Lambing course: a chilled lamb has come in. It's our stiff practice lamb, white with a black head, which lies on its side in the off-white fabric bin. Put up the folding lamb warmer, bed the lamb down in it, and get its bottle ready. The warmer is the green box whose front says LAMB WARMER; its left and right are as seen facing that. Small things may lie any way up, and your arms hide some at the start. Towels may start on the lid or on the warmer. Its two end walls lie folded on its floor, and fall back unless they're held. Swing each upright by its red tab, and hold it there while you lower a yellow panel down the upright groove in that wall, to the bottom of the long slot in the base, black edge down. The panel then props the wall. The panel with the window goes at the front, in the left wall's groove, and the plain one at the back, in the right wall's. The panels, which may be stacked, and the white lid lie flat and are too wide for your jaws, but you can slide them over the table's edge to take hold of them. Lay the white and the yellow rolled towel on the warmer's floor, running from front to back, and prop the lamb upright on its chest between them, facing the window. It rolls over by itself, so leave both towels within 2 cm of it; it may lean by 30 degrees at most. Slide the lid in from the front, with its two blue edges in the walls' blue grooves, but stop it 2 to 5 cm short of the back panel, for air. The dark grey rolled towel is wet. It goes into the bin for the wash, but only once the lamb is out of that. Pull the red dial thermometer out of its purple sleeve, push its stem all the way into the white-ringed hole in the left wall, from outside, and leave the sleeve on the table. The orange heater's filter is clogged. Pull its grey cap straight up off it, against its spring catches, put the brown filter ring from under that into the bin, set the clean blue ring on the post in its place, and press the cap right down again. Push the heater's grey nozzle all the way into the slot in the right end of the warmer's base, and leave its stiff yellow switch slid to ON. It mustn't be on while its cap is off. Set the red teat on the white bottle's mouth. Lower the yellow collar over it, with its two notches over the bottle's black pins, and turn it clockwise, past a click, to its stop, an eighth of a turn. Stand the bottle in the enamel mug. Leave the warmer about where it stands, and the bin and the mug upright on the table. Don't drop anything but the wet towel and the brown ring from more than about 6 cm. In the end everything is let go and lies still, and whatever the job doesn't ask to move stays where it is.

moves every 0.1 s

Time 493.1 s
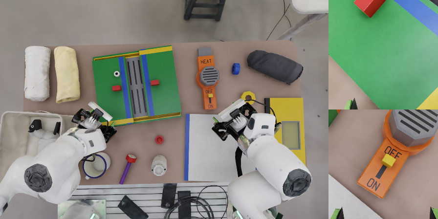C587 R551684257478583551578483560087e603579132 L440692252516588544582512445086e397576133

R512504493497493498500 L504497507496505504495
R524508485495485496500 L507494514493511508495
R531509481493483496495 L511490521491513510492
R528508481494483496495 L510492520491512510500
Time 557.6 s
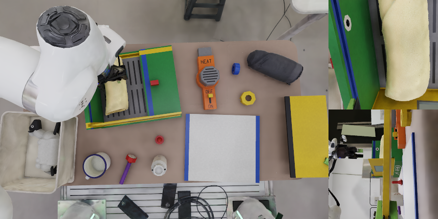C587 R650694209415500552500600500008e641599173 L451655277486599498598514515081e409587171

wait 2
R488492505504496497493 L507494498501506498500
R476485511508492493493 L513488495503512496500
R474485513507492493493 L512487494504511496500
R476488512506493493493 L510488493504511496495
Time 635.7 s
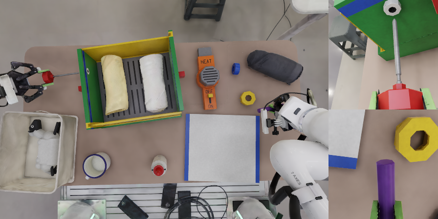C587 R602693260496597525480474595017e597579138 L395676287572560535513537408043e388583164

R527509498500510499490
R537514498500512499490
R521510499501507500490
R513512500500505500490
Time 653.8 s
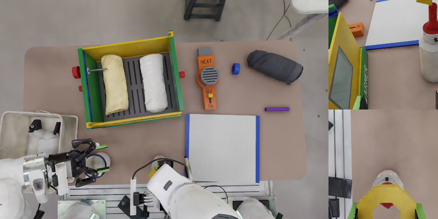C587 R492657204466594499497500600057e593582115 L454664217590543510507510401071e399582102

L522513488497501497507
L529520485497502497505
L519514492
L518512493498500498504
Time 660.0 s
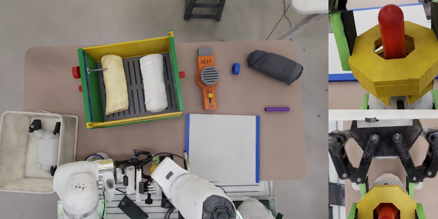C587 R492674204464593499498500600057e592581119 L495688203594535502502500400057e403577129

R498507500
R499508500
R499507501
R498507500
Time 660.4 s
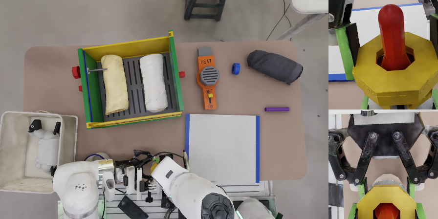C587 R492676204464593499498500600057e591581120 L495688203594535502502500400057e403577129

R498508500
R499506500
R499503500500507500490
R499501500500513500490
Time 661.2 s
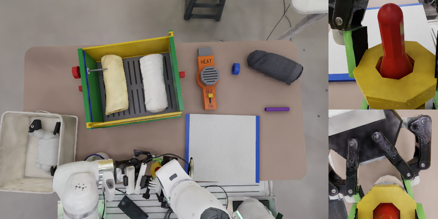C587 R492678204465593509526501596057e590583114 L495688203594535502502500400057e403577129

R500502501500515499490
R500502501500515500490
R500502501500515500490
R500502502501515500490
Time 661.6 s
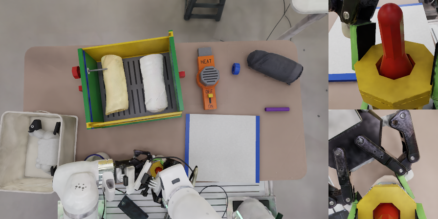C587 R492678204468593516547501588057e588584109 L495688203594535502502499400057e403577129

R500502502501515499490
R500502502500515499490e495504493
R500502502500513499490e495503495
R500501502500511499490
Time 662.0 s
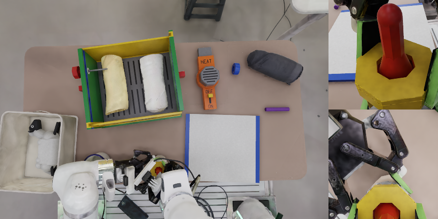C587 R492678204472593522563501577057e587586105 L495688204594535502502499400057e403577129

R500501502501510499490
R500501502501509499490
R500501502500509500490
R501501503500509500490
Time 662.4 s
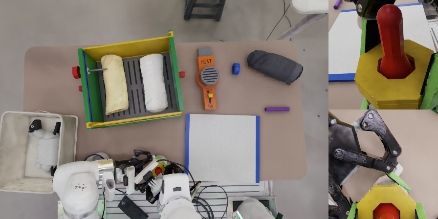C587 R492678204475593526572500569057e585588102 L495688203593535502502500400057e403577129

R501501503500506500490
R501501502500503499490
R501501502
R501501502
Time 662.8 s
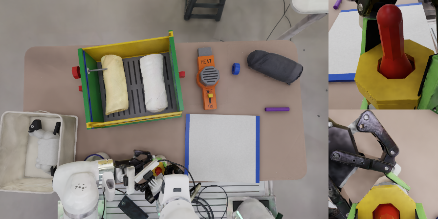C587 R492678204476593526574500567057e584589101 L495688203593535502502500400057e403577129

R501501502
R501501502
R501501502
R501501502
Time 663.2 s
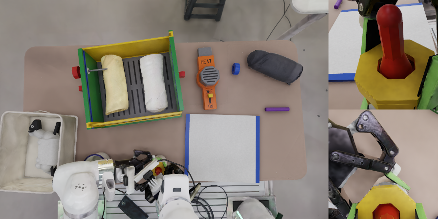C587 R492678204476593526575500566057e584589101 L495688204594535502502499400057e403577129

R501501502
R501501502
R501501502
R501501502
R501501502
R501501502 L500500500500500500523
R501501502 L500500500500500500523
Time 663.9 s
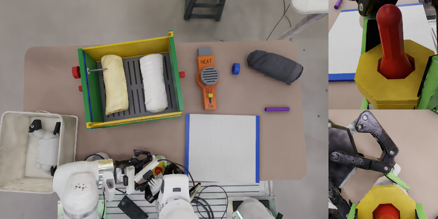C587 R492678204477593527575500566057e583589101 L495688203594535502502499400060e403577129

R501501502 L500500500500500500523
L500500501501500500516
R499502498 L500499502501500500507
R500502499
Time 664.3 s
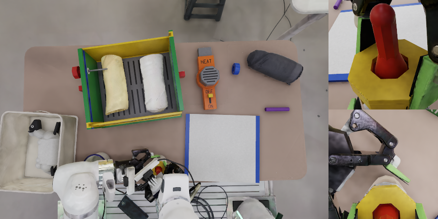C587 R492678205477593527575500566057e583589101 L496688203593535502502500400080e403577128

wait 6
L488491500
L477481500
L469474498
L479483496
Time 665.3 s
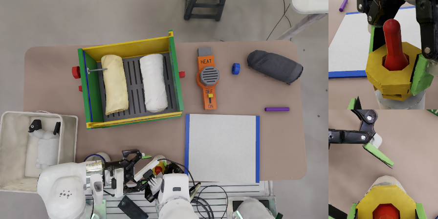C587 R492678205477593527575500566057e583589101 L487681204593536502502500400080e399578117

R501499499 L481484499498499501500
R501496499 L478480502497499502500
R501494499 L471473501497499502500
R500493500 L480482497
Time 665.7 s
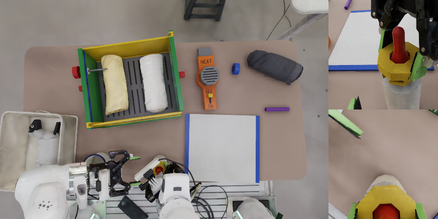C587 R492677205477594526575500566057e584589101 L478673204592538503504497400080e396581105

R497470500 L477479502493497505500
R496447501501498501490 L470469508488494509500
R488439507500491501490 L461460512487492512500
R482451513499484500490 L463468507486493511500
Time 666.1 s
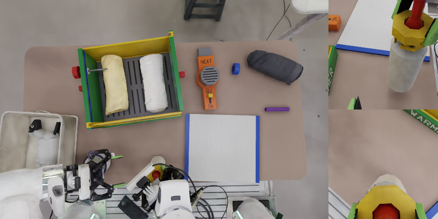C587 R489660206475593525569499572057e585589101 L465661208586550504515482403080e396587093

R478470521499483501490 L465483508487492511500
R478476521499483501490 L466486508489492510500
R484486510500488500490 L477492503493495507500
R482486509500488500490 L477497502493494506500
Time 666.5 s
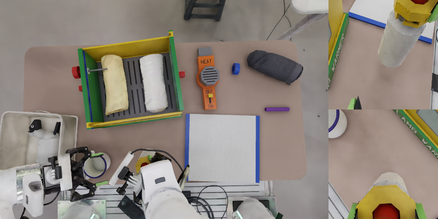C587 R482653213470594518552500586057e585583117 L453656211578562505529471409080e399588090

R478485512501485500490 L471500505491491508500
R481487511500488501490 L475499504493493507500
R478488510500489501490 L477498502494494506500
R470488504501486500490 L474502503493492507500
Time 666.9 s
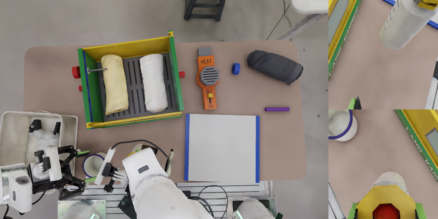C587 R474649217467594512534500594057e584581130 L442657213570571507543466417080e402589090

R468487502500488501490 L473502503494492507500
R472491502499491501490 L478498501495493506500
R469494496500492500490 L478500501495493506500
R460494489500492500490 L474500502495492506500
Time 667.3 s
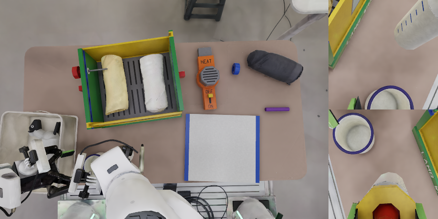C587 R460647215465593507520500598057e585581147 L431657214562578509556464426080e406589090

R474494497500495500490 L483499501496495503500
R478497496500497500490 L484499500497495504500
R472496488501497500490e490509521 L480500501496493505500
R463498482501497500490 L473500501495491507500
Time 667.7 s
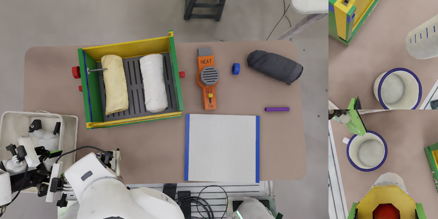C587 R449648211465593504514500599057e583585162 L422657215555583511566465434080e408589091

R477499493 L483499500496494504500
R479497495500498500490 L484501499497494504500
R473496490500497500490 L480503500497492505500
R464499483500497500490 L473505500497491506500
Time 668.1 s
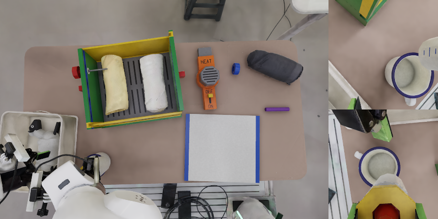C587 R438648206465593503510501600057e577590169 L413658215547587512576467444080e411589091

R476500492 L484502499498494504500
R483506496500499500490 L481506499497493505500
R483514494500498500490 L473509499496489507500
R481517492 L473509499497490506500
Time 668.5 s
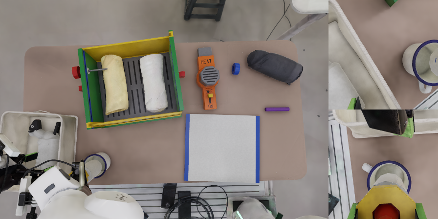C587 R430654202465594501507501600057e570594173 L403661214538592513585471457080e415590092

R489507498 L475511498497491505500
R499494503 L473513497497489506500
R501493502 L473513497498490506500
R500496499 L475514497498490506504
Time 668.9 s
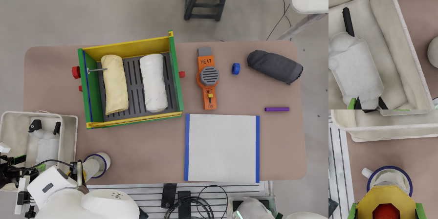C587 R429655203465594502507501600057e569596174 L392666213528595515593477472080e418590094

R500497499 L475515497497489506500
R500497500 L475515497498490506500
R500497500 L486509499499495503500
L490507499499496503500
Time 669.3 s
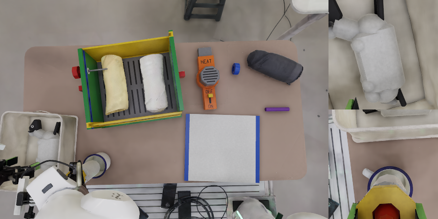C587 R429654203465594502507501600057e569596174 L383670212519597515597483484084e422590096

L489507499499495503500
L487509499499496503500
L490507499499497502500
L493505499499497501500
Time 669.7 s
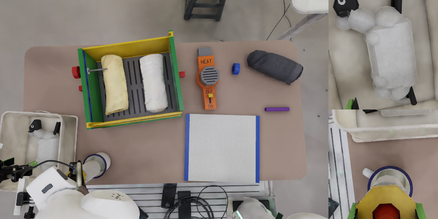C587 R429654203465594502507501600057e569596174 L378673212515598514599487490084e423589097

L494504499499497501500
L494505499500498501500
L494505500500498502500
L494505500500498501500e506500505
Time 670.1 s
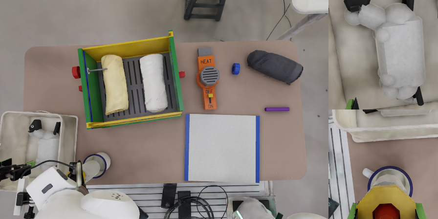C587 R429654203465594502507501600057e569596174 L376674211512598514599489494084e423589098

L496504500499498501500
L499502500
hold
L502500501
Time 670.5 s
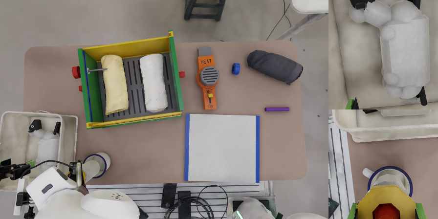C587 R429654203465594502507501600057e569596174 L375675211510599513599490496084e425589100

hold
hold
hold
hold
hold
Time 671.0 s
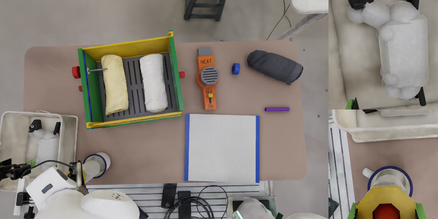C587 R429654203465594502507501600057e569596174 L375675211511598513599489496084e425589099

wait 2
R501511502 L506512503501501505500
R502522503501500501490 L511524505501501510500
R501534502 L515533506501500512500
R500536501 L513531505501499511500
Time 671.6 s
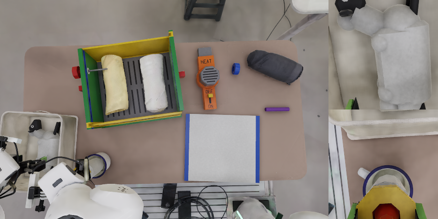C587 R430664203464593502507500600057e569596175 L379685213499599514600502494084e426590099

R499535500 L507527505501499507500
R498534500 L503527504500499503500
R499524500 L499526504
R499513500 L499525504
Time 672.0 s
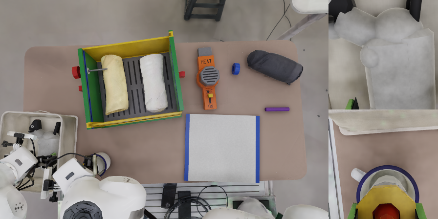C587 R430676203464593502507500600057e568598177 L381696215495599514600506495084e425587103

R499505500 L500525504
R499507500 L500525503
R499506500 L500515503500500501460
R500503500 L500504502500500501460
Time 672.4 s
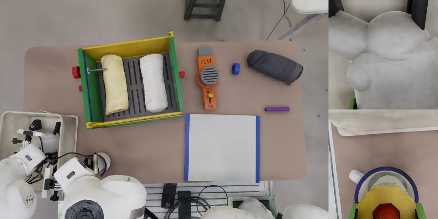C587 R430677204464593503507500600057e568598177 L381704216495599514600506495079e422584110

R501503499 L500497500500500500460
R501503499 L499498499500500500460
R501503499 L499499500500500500460
R501503499 L500499500500500500460
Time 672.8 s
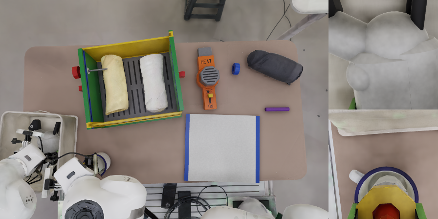C587 R430677204464593503507500600057e568598177 L381703216495599514600506495078e422584109

R501503499
R501503499
R501503499
R501503499
R500503499 L500485500
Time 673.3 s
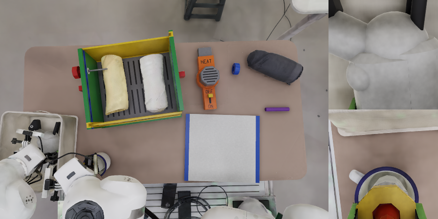C587 R430677203464593503507500600057e568598177 L381703216495599514600506495078e423585108

R501503499 L500470500
R500503499 L500467499
R500503499 L500470498
R500503499 L498471499
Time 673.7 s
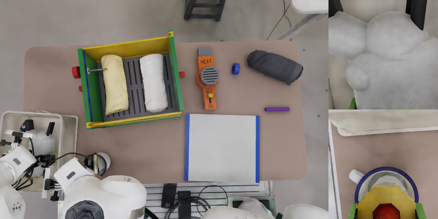C587 R430677203464593503507500600057e568598177 L381690216495599514600506495078e427589101

R500503499 L498470500
R500503499 L500469499
R500503499 L500470499
R500503499 L499470500
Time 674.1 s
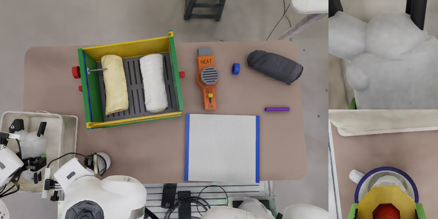C587 R430677203464593503507500600057e568598177 L381677216495599515600506495078e429592097

R501503499 L499469499
R500503499 L499472499
R501503499 L499472499
R500503499 L499483499
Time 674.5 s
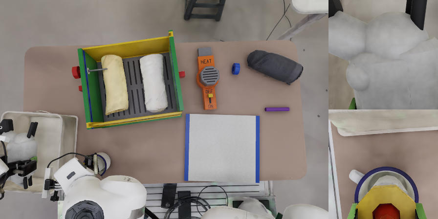C587 R430677203464593503507500600057e568598177 L381665216495599514600506495078e430593096

R500503499 L499489500
R500503499 L498489500
R500503499 L499485500
R500503499 L499487499
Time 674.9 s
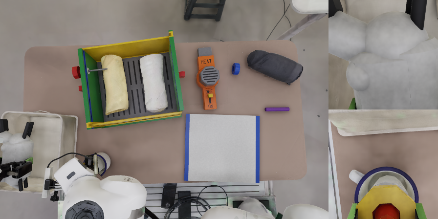C587 R430677203464593503507500600057e568598177 L381660216495599514600506495078e430593096

R500503499 L499491499
R500503499 L498493500
R501503499 L498493500
R500503499 L499493500e494499497
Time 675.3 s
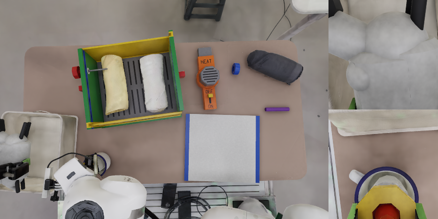C587 R430677203464593503507500600057e568598177 L381657216495599514600506495078e430593096

R500503499 L499492500e494499497
R500503499 L499495500
R501503499
R501503499
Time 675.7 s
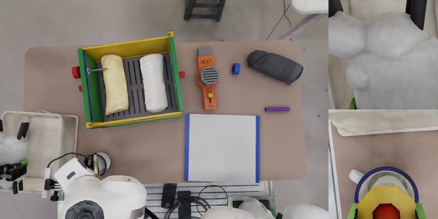C587 R430677203464593503507500600057e568598177 L381656216495599514600506495078e429593095

R500503499
R501503499
R501503499
R501503499
R501503499
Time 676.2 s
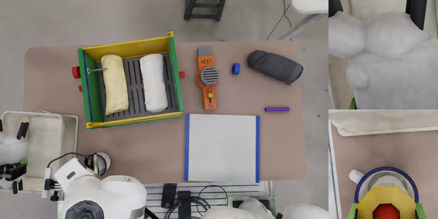C587 R430677203464593503507500600057e568598177 L381656216495599514600506495078e429593096

R501503499
R501503499
R500503499
R501503499
R501503499
R501503499
R501503499499499499523
R501503499499499499523
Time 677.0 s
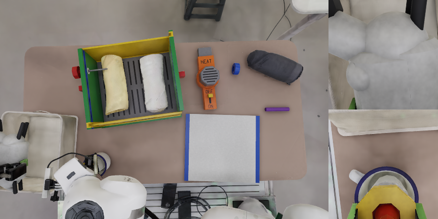C587 R430677203464593503507500600060e568598178 L381656216495599514600506495078e429593095

R500503499499500499523
R498499500500500501516
R499496501501500500508
hold
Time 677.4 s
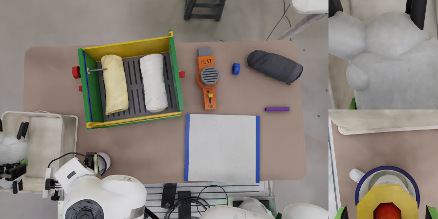C587 R430678203464593502507500600080e568599178 L381656216495599514600506495078e429593096

hold
hold
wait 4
L511496501496494501490
L521492502491487502490
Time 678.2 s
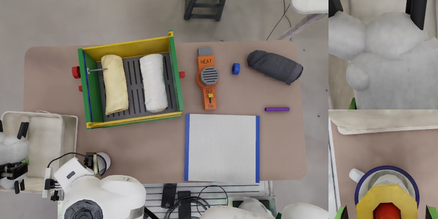C587 R430677203464593503507500600080e568599178 L383655216493599511600506501078e429592097

L527488503487484503490
L523487504488484503490
R501485499 L518491502490487502490
R502471499 L517493501492490502490
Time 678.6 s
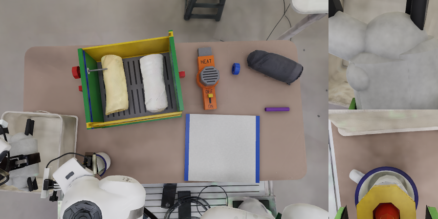C587 R429674204464593503507500600080e568598177 L393652217490599493597512521078e430588107

R504460499 L515493501492491502490
R504473499 L509495501495494501490
R506478499498503500500 L512494502494493501490
R510474498497506501500 L514494500493490501490
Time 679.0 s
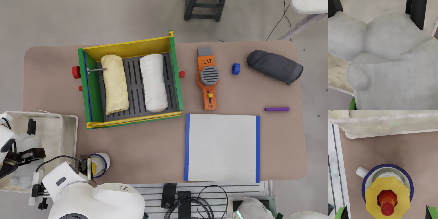C587 R431662204464593503510501599080e570595174 L398650217489598484594516531078e429586113

R513465497498507500500 L519493502491490501490
R518473495497511499500 L520491504491488501490
R520484494495516500500 L522491502489485502490
R524487496494519501500 L527490503488485502490
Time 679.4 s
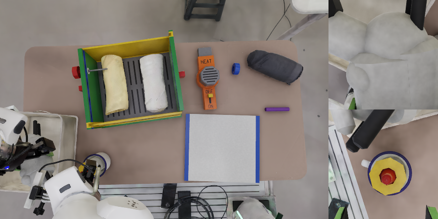C587 R438652203465594504530507595080e576589166 L406647218491594468586524546078e426583123

R525485495495519500500 L527491504488485502490e481490535
R524486494495518500500 L526492503488484502490e478491534
R524487495495518500500 L526492503488484502490
R524488496495518500500 L526492503488485502490
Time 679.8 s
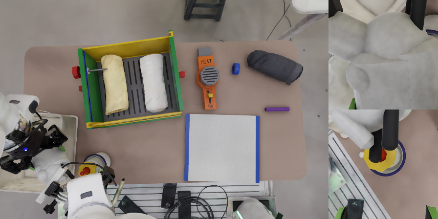C587 R448645201466594507555513582080e581583154 L417644219497587452572535560078e417579137

R524487494495518500500 L527492503489485501490
R523487494495519500500 L527493503488485501490
R524487497495519500500 L527493503488485502490
R521487497494518500500 L527494503488484502490
